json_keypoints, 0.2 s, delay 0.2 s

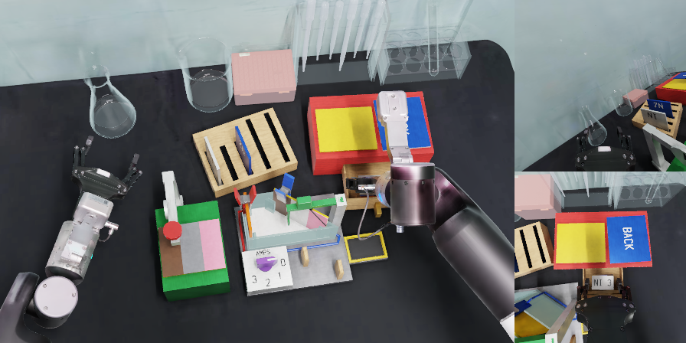R 547 -189 47, 47 -1 -88, -1 -100 0, 66. L 579 251 128, 96 -26 -8, -27 -89 -36, 69. Camera 96 35 1084, 42 -2 -91, -4 -100 0
{"right": {"points": [490.9, -188.0, 152.5, 548.0, -145.9, 46.5, 546.7, -232.2, 46.7]}, "left": {"points": [463.7, 282.2, 137.6, 566.8, 210.7, 112.1, 591.3, 290.4, 144.3]}}

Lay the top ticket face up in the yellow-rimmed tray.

{"right": {"points": [491.9, -187.3, 149.5, 549.3, -145.4, 43.5, 547.4, -232.2, 43.7]}}
